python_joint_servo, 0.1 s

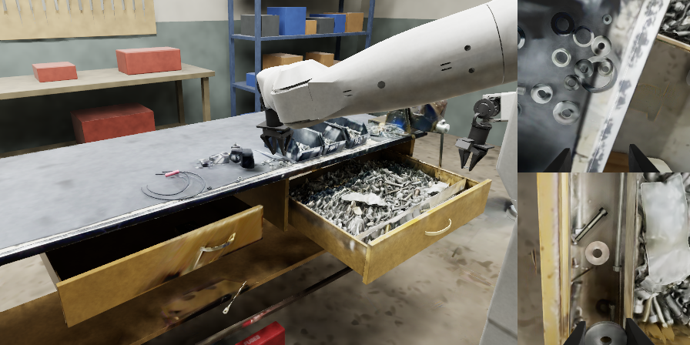R joints 6 -63 15 101 21 -13 71, 434 -434 -42, 5 13 -99, 100 4 5, 24. L joints 65 35 -74 -65 -3 46 77, 710 195 65, -4 -13 -99, -94 -32 8, 35. Camera -175 888 479, 75 -52 -40, -57 -82 0
right.servo_j([0.112, -1.097, 0.255, 1.767, 0.374, -0.219, 1.241])
right.gripper.move(0.024)
left.servo_j([1.135, 0.608, -1.290, -1.137, -0.048, 0.796, 1.350])
left.gripper.move(0.035)

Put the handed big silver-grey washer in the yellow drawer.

right.servo_j([0.076, -1.087, 0.295, 1.741, 0.423, -0.247, 1.258])
right.gripper.move(0.018)
left.servo_j([1.158, 0.579, -1.322, -1.099, -0.087, 0.794, 1.341])
